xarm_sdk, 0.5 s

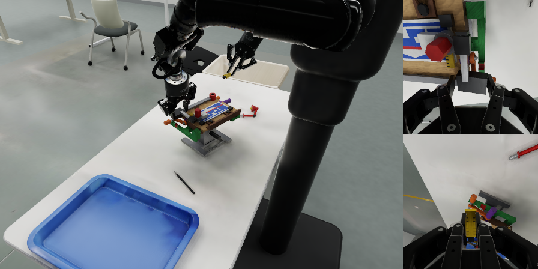R 354 -138 213, 31 45 -84, -94 2 -33, 17. L 414 140 156, 16 -26 -95, 34 92 -20, 55. Camera -76 807 677, 41 -69 -60, -86 -52 1
right.set_servo_cartesian([354.3, -138.3, 213.4, -158.3, 25.4, -81.3])
right.set_gripper_position(164)
left.set_servo_cartesian([413.8, 139.9, 155.6, -168.2, 13.8, 162.8])
left.set_gripper_position(530)

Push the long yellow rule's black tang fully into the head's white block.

right.set_servo_cartesian([354.5, -138.4, 213.5, -158.3, 25.4, -81.3])
right.set_gripper_position(0)
left.set_servo_cartesian([411.7, 141.4, 151.9, -165.8, 14.1, 163.3])
left.set_gripper_position(523)
